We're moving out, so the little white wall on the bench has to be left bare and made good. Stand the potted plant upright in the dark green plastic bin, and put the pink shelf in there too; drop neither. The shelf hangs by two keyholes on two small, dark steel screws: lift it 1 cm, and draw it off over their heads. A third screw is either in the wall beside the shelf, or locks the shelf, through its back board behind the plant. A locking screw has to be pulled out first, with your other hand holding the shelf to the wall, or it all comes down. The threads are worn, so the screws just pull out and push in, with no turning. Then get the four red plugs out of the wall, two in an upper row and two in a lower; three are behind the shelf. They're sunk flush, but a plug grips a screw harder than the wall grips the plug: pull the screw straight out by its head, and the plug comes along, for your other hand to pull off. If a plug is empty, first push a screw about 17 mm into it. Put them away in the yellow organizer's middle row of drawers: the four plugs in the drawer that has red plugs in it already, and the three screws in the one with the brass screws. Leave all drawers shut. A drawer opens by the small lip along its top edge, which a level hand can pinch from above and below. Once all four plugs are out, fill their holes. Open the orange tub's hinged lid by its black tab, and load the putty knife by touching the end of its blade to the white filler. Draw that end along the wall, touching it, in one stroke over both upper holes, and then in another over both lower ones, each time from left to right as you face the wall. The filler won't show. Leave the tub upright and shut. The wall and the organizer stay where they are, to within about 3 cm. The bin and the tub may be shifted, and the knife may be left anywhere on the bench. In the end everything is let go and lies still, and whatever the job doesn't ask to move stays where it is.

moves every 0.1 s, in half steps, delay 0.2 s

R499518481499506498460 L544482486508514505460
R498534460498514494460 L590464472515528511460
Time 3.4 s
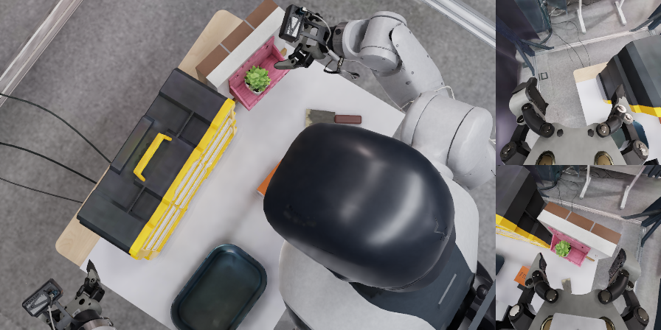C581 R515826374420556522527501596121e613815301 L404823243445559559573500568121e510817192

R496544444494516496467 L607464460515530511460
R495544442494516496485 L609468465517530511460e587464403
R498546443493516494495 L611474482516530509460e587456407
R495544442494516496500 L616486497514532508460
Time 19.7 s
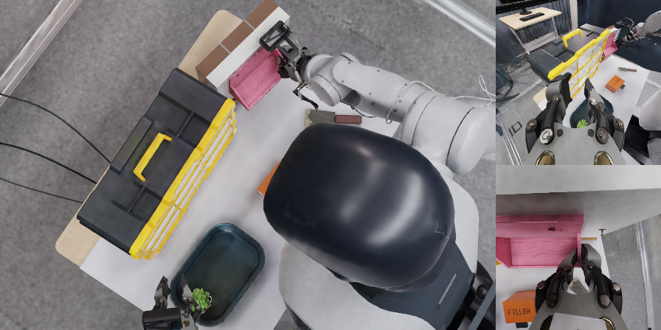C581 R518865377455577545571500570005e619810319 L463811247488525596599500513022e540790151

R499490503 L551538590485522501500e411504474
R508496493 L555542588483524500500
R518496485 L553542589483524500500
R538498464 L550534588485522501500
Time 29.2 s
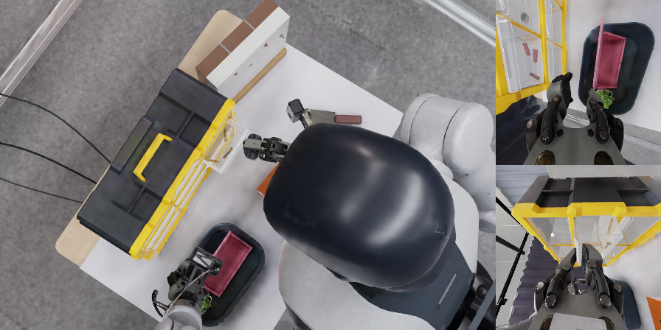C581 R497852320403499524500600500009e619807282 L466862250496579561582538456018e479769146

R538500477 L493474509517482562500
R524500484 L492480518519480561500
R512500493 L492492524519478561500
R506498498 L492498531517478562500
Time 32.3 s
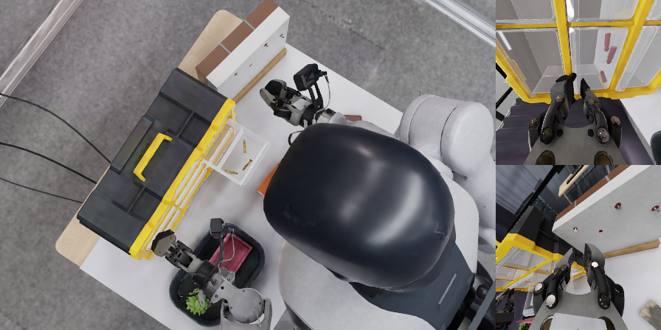C581 R505844353420520556557556561017e617804273 L447852266420508559506600495006e495802163

R475502507503500497500 L558504461
R488506502 L564504459
R496506500 L562504460
R499508498 L554502462e508488482
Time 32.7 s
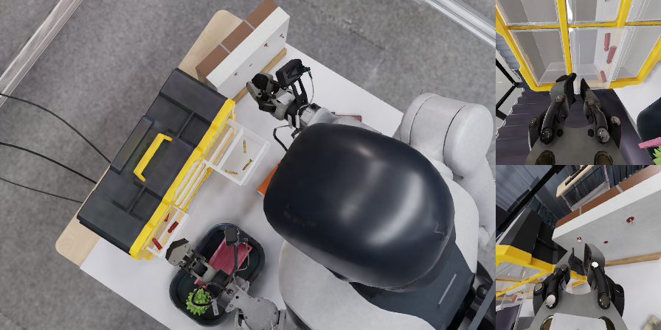C581 R499843356421520558560550563017e612809276 L456852260420508560506600495006e498801160

R499508498 L549502466e505488485
R499508498 L532502477
R499508498 L520502486
R499504498 L510500492
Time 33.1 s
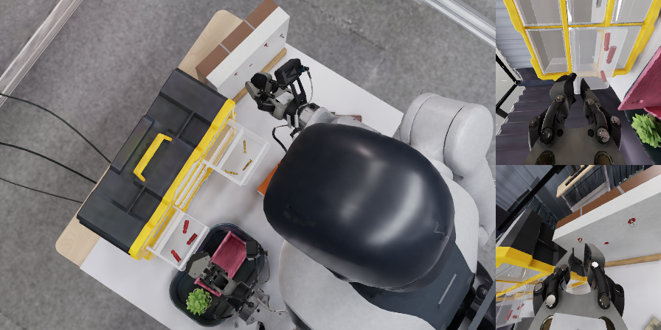C581 R498843356421520558560550563017e611809276 L467853254420508559506600495006e500799156

L502500495
hold
hold
hold
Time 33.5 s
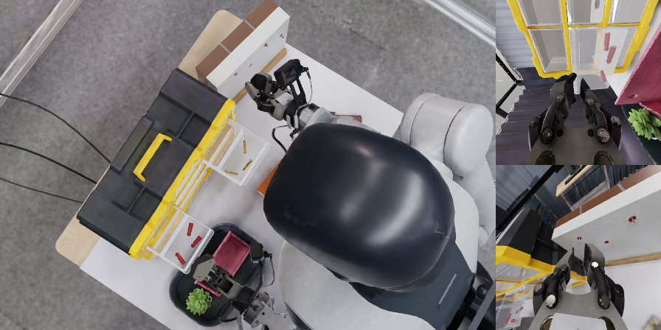C581 R498844356422521558560550563017e611809276 L469853253420508559506600495006e501799156

R497504503
R491504505
R490504508
R494502507
R494502507
R492504507
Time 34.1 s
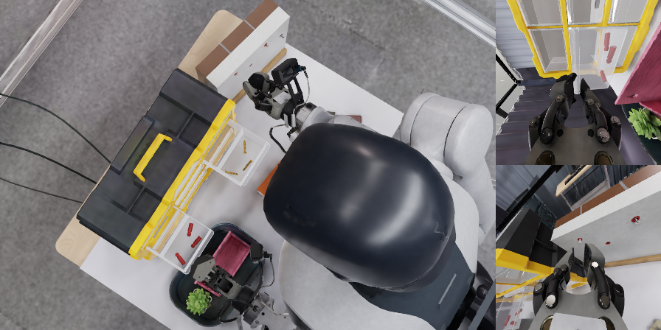C581 R497844356421521558560550563017e610810277 L469853252420508560506600495006e501799156

R490504508
R496502506
R496502506
R495504508
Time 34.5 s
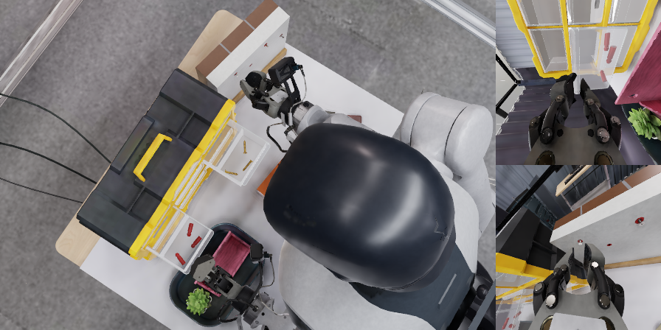C581 R495845357421521558560550563017e608811278 L469853252420508560506600495006e501799156

R491504510
R494502507
R494502507
R493502509
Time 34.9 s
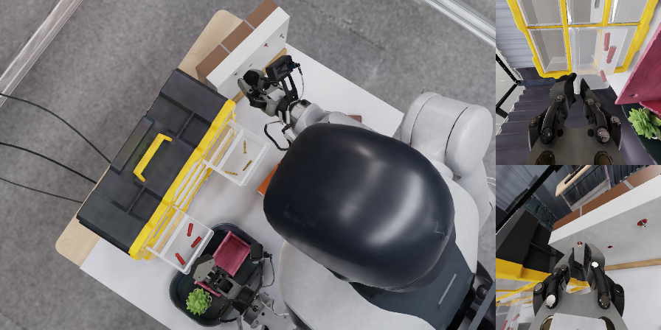C581 R494845358421521558560550563017e607812279 L469853252420508559506600495006e501799156

R495502508
R496500506
R496502506
R494502507
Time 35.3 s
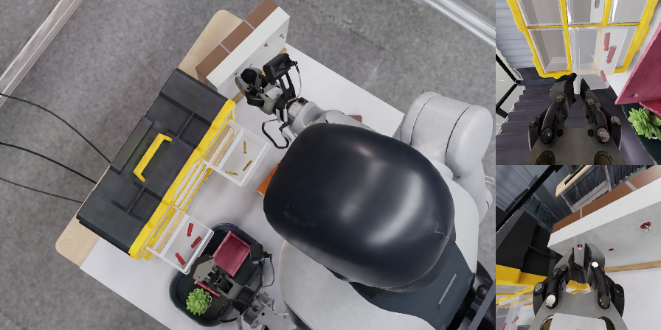C581 R492846359421521558560550563017e606813279 L469853252420508559506600495006e501799156

R495502508
R495502508
R495500508
R500500500
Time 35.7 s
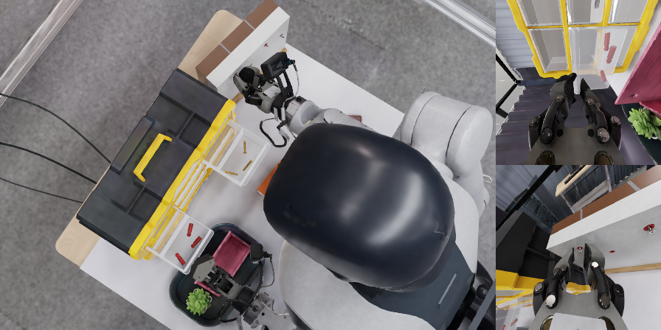C581 R491846360421521558560550563017e605814280 L469853252420508559506600495006e501799156

R500500500
hold
hold
hold
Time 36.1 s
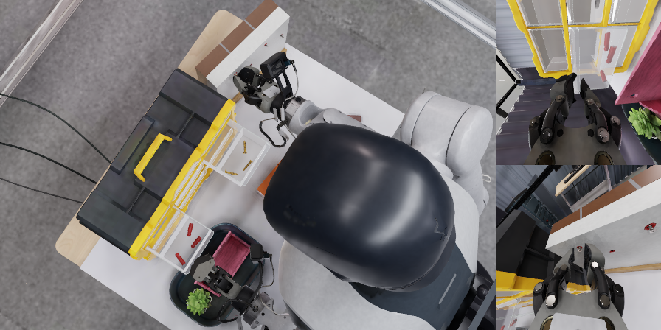C581 R491846360421521558560550563017e605814280 L469853252420508559506600495006e501799156

R501500502500500500483 L500500500500500500516
R501500502500500500483 L500500500500500500516
R500500500500500500492 L503500501499500498513
L505502502
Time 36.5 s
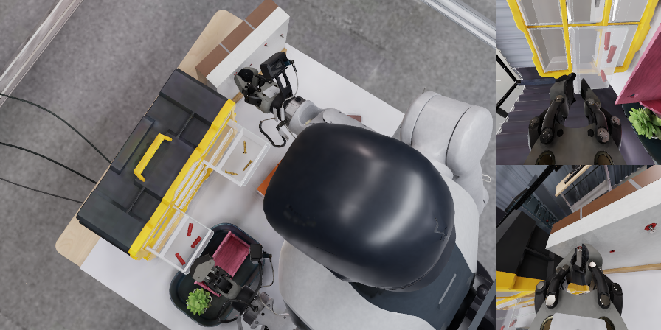C581 R491846360421521558560550563008e605814280 L468853252420508559506600495008e501799156

L503502503
L503502503
L503500503
R504502499 L503500503
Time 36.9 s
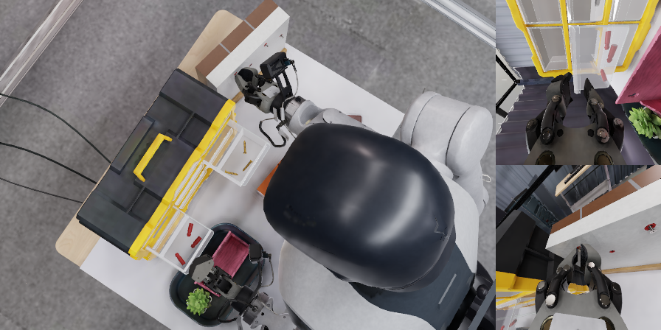C581 R491846360421521558560550563004e605814280 L468852252419509559507600495020e501798156

R505502496 L503500503
R517502483 L520486501501514497500
R530502472 L535470502500524496500
R543500456499496498497 L536446516497544493500
R550498447499492498497 L533426537496562489500
R555482426502468493497 L524432551495564482500
R560466409504446488497 L523448562493562477500
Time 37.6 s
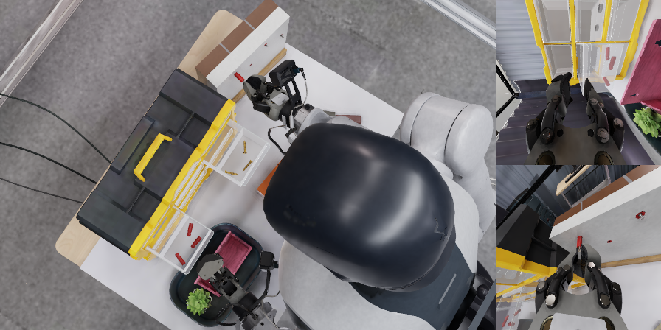C581 R497846354421521557559550564004e612809278 L475845255437513576510599491020e493788150

R552462406508440486497 L522464575491560471500
R539468400510440486497 L518474581489558470500
R509476394510440486497 L515474584489556470500
R487484392510440486497 L513474585491556471500
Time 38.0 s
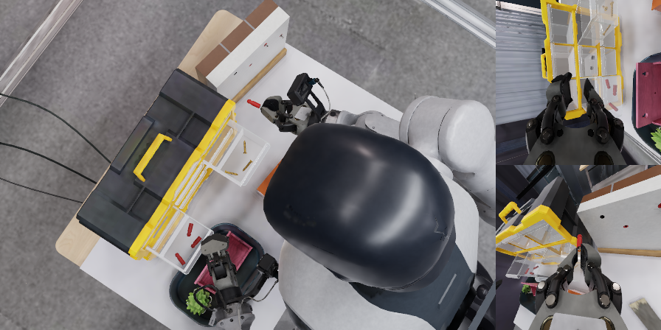C581 R506839336407525527536545582004e629799283 L481838268481528594524594476020e479773147

R466484389508440486497 L507476576495548474500
R456484388508442488497 L502482568494538479500
R456482401510448492497 L501488549495526487500
R461484414509456495497 L499488532499516492500
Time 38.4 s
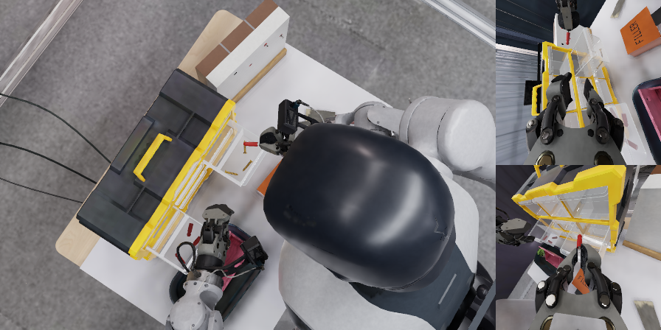C581 R504838317407535493508539592004e635796294 L486835282521535591531586460020e472775153

R472486442505470496497e463536531 L501496513500508496500
R480488465504480499497 L498498507
R490494485503490501497
R495496493
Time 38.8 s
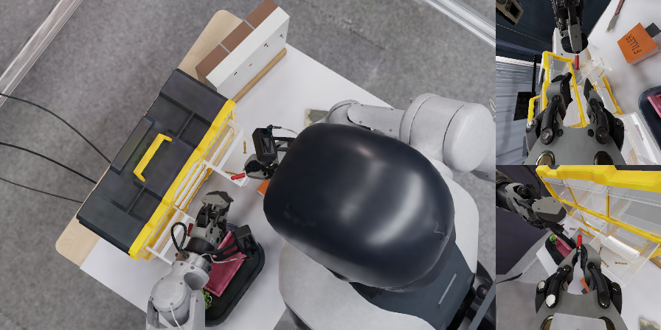C581 R497836299415542467481535592004e628805305 L487834288536536586532582453020e469779160

hold
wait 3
L512510525
L522518554
L525516555
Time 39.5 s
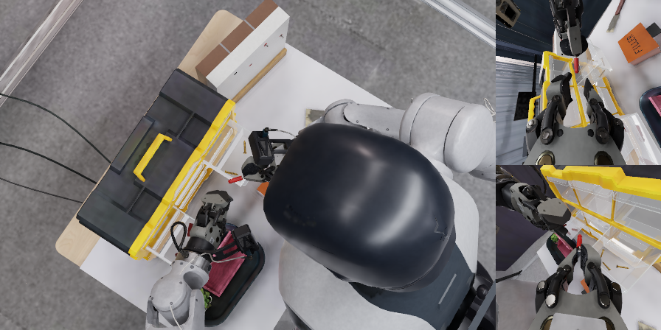C581 R496835297416542464478534591004e626806306 L487834289536535587531583453020e469781161

L518512542
L510508520498500501492
L504502505498500501492
L500500500498500501488
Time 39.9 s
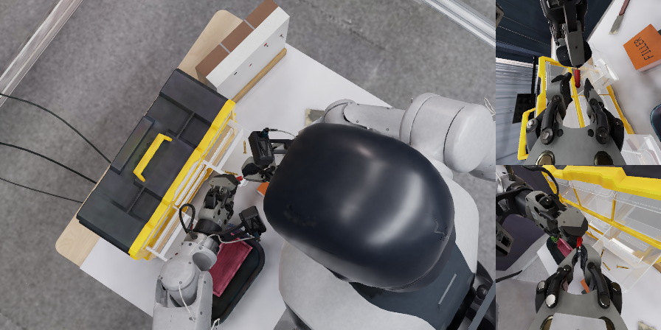C581 R496835297417542464477534591004e626806306 L490837298536535587531583453020e469787168

L500500500500500500490
L500500500500500500492
L500500500500500500492
L502500499500500500495
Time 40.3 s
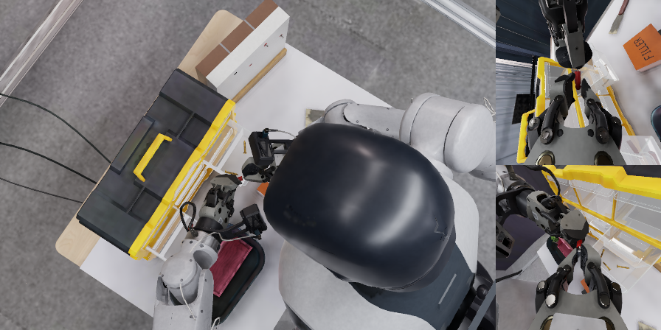C581 R496835297417542464477534591004e627806306 L491837299536536586531582453009e468788169

hold
R511498502
R522498502
R533496507
R538496509
R531498508
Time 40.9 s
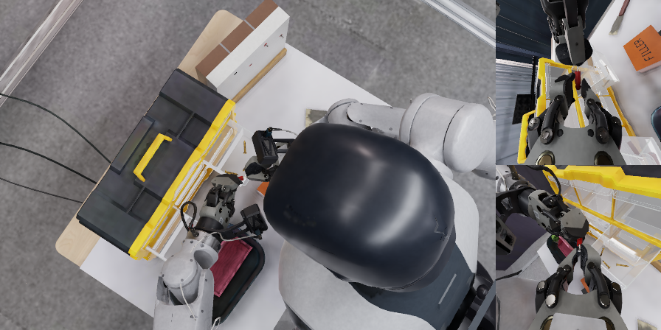C581 R498834298416541464477533591004e629804306 L491837299536536586531583453009e468788169

R521500505
R511500502
R504502500
hold
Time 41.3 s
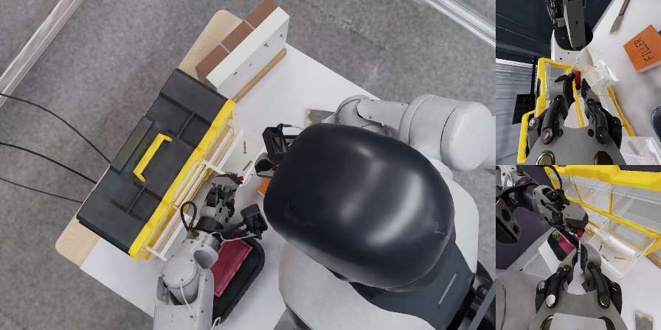C581 R503833299416541464477533591004e633800306 L491837299536536586531583453009e469788169

hold
L475508469479484484491
L451516439456470469491
R492514518516480492497 L443512428451466465491
R483528539532458484497 L443508429452466465491
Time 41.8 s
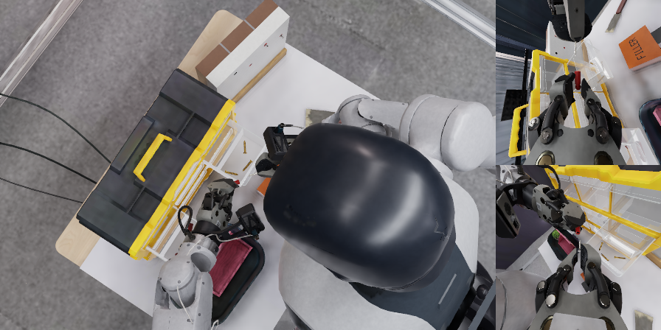C581 R503833299416541464477533591004e633800306 L489838296534540585537578449009e469787167

R469526559543450484497 L443510429452466465491
R468526561546450485497 L443512429451466465491
R468528557544452486497 L445514433451466467491
R469532553541452484497 L444514436454466468491
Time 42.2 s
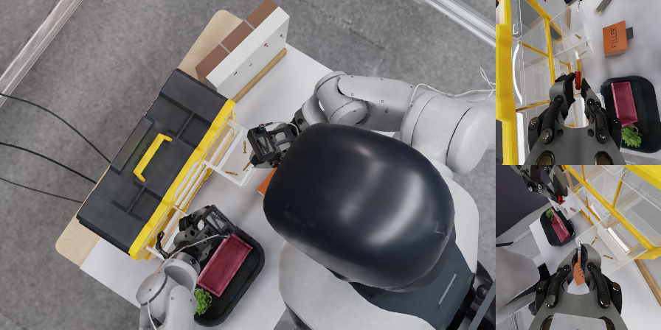C581 R501840305435559453455519587004e621807325 L476843278527565571572535440009e468778159

R470544533534462487497 L454534451459476483491
R471556515527470492497 L466552468463486497491
R481560496517476494497 L492558490471498502491
R482552492512482493497e457498521 L499558503478504508491
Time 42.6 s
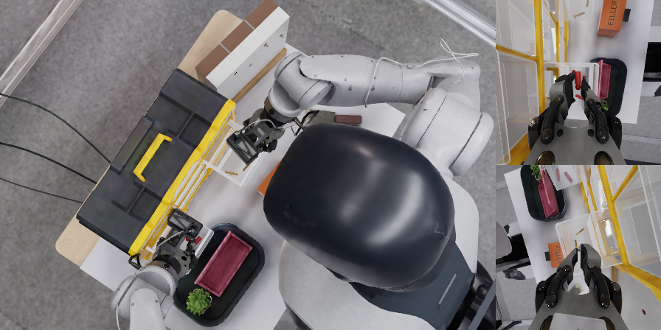C581 R497849313457578454431504572004e603809342 L466849266526582552587503450009e467775160

R488536492509490495497e469490527 L504544505486504508491
R494522500507494497497 L505528507493502505491
R497510503504496499514 L501512504496500501514
R498502501500498500506 L501504502498500501505
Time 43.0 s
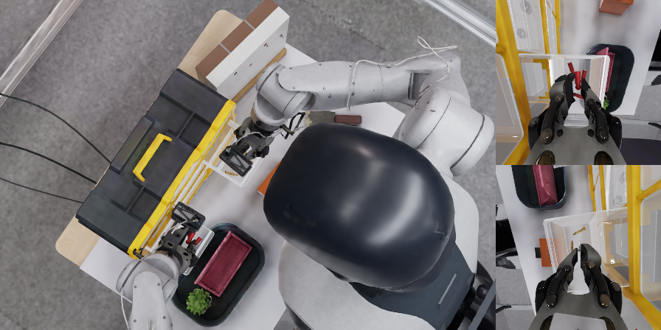C581 R494858312465583456423502564004e595809345 L466859265523589539586500449009e465781166

hold
hold
hold
hold
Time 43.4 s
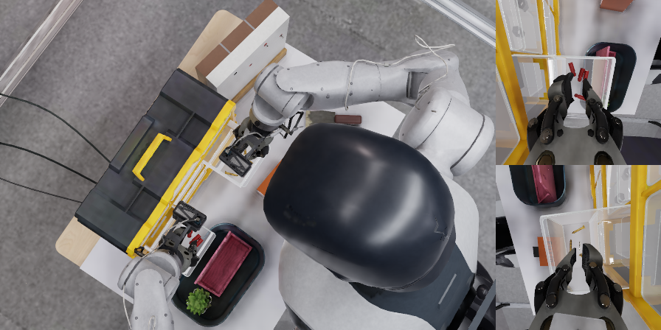C581 R494859312466584457423501563010e594809346 L466860265522590537586500449015e465781167

hold
R507452508489516506500 L501454504518496491500
R515406516479532512500 L505406507534494483500
R529420538475546520500 L514410514543506494507
R542454548474556523500 L530436529548518509507
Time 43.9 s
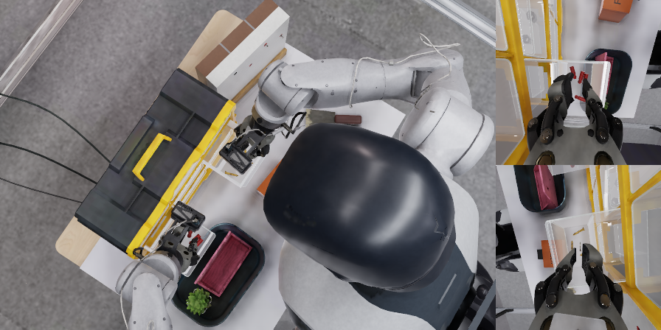C581 R494852312460580454428503569010e599807346 L466854266526585546587501450014e466779164

R559484555473562519500 L552462540550526520505
R564494555471562520500 L559472548553530527500
R562500558470564518500 L567476552554534529500
R561500558468566518500 L569476553554534529500
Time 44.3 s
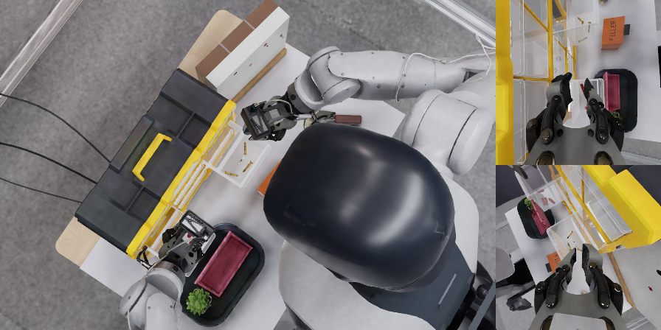C581 R500840323429560463460508591010e622798339 L471841274526566570578529444020e469775156

R550502564472568523506 L560480546548528525500
R543508574476570526506 L551486538540524521500
R534518585481570529505 L533492526525516514500
R526524597485570529500 L523496517515510507500
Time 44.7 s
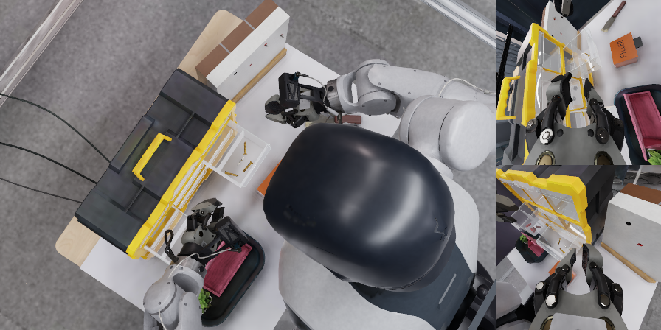C581 R509838336409540491501524597012e637793316 L483836285532543585555565447020e472780157

R519528600488570530500 L509498507508504503500
R512526605490572531500 L504500500
R508524593492564529500
R505520581494556528500
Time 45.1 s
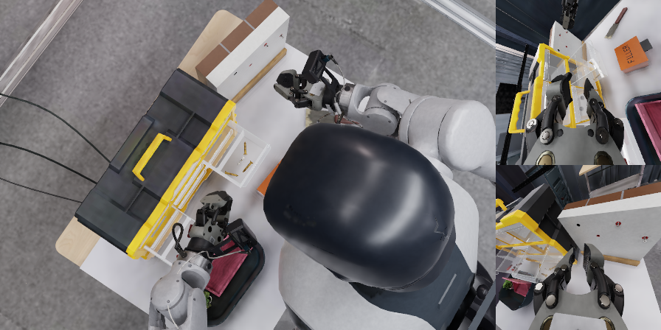C581 R514842357409520536541537583015e633798295 L487835288535536587548573451020e472783159

R502514557494538519500
R498510535496524512500
R498502518498512505500
R498502505
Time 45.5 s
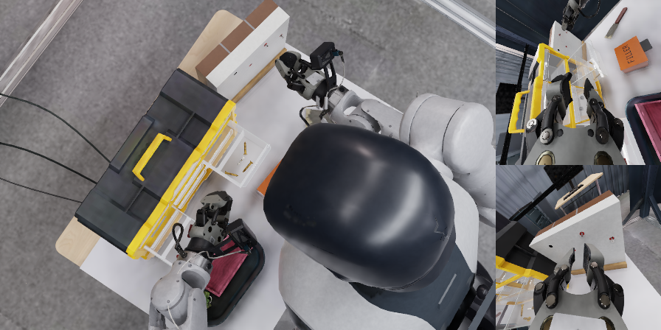C581 R516846371424508564559548564015e621807286 L487835288535536587548573451020e472783159

hold
hold
hold
hold
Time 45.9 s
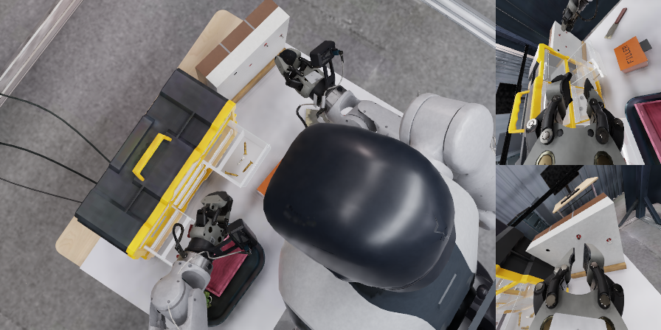C581 R515846372426508566561550562015e618809285 L487835288535536587548573451020e472783159

R485496516501498502500
R469494531
R468494534
R474498527
R489502515
R496500506
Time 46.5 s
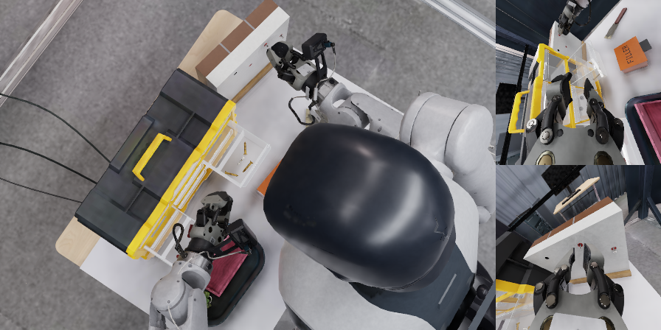C581 R511845376425507566560550562015e615811288 L487835288535536587548573451020e472783159

R501500502502500499485
R501500502502500499485
R503502501502500499493
hold
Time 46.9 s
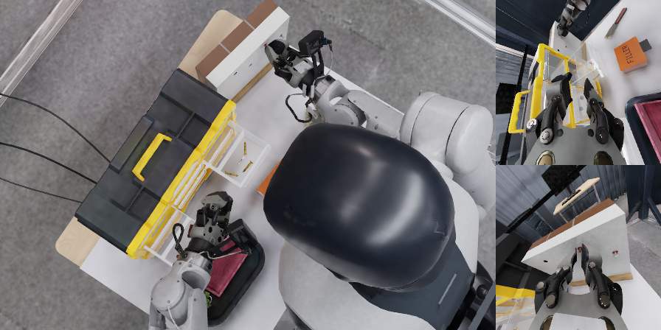C581 R509845378425507566560550563006e614813289 L487835288535536587548573451020e472783159

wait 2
R504502499
R507504495
R519502482
R532502471
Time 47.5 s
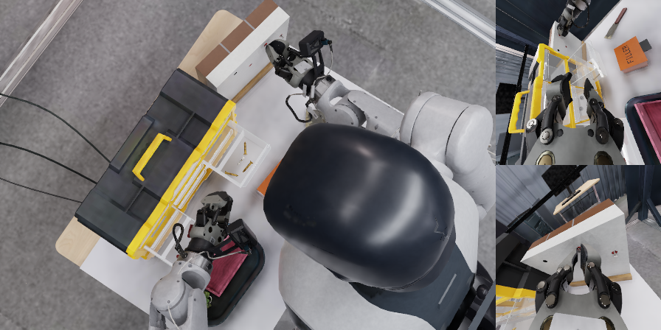C581 R509845378425506566560550563004e615812289 L487835288535536587548573451020e472783159

R538502454497496499497
R538500443499494496497
R516490413498476488497
R492482388495460482497
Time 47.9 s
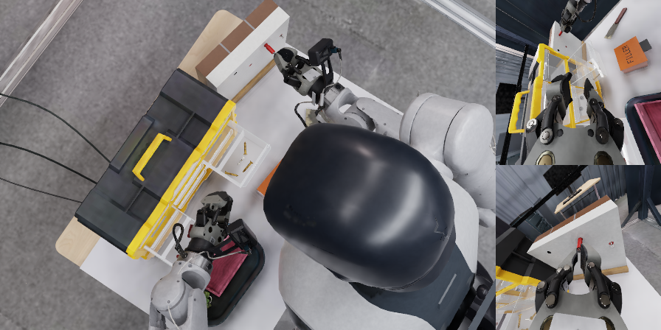C581 R515845372424506565559549564004e620808286 L487835288535536587548573451020e472783159

R483474380495454482497
R482474379495452482497
R479474377497450482497
R476476379499450481497e534468528
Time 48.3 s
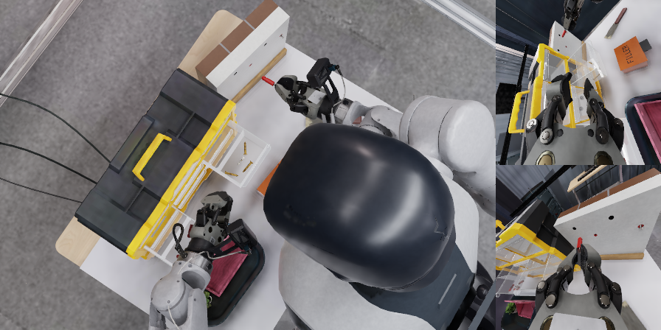C581 R513841350411517542545545577004e631799285 L487835288535536587548573451020e472783159

R468480382504446483497e520488537
R462480384506446487497
R457484386508444486497
R450482386508442488497
